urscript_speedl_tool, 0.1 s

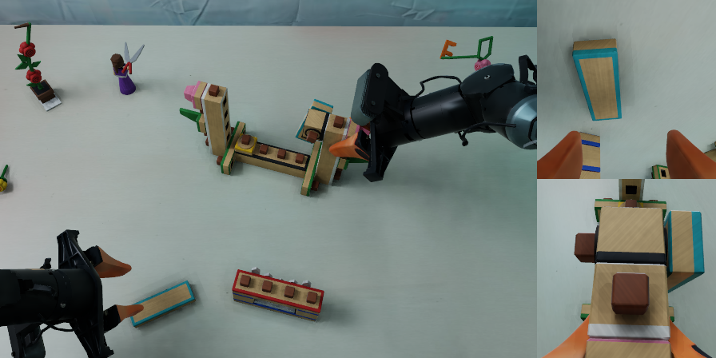R 126 583 390, -68 71 19, 27 0 96, 31. L -181 622 166, 46 84 27, -40 -8 91, 53. Camera 706, 2 88 48, 100 -2 0

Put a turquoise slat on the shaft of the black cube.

speedl(in_tool([0.000, 0.000, 0.000, 0.00, 0.00, 0.00]), a=5) # right
rq_move(255) # right
speedl(in_tool([0.007, -0.025, 0.032, 0.09, 0.05, -0.02]), a=5) # left
rq_move(119) # left
